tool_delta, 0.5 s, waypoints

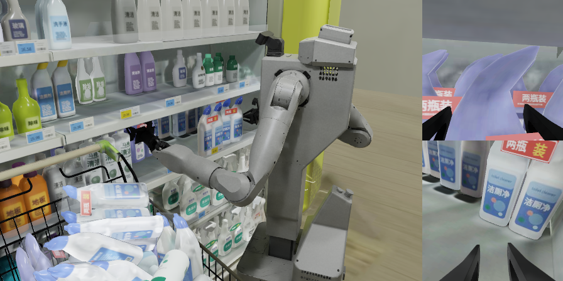R 183 604 2051, -92 18 36, 33 -18 93, 27. L -362 525 1655, -69 -38 62, 68 -5 73, 71. Camera 1031, 0 34 94, 100 0 0

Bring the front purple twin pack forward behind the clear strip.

R500500500500500500501 L515500507500505497459
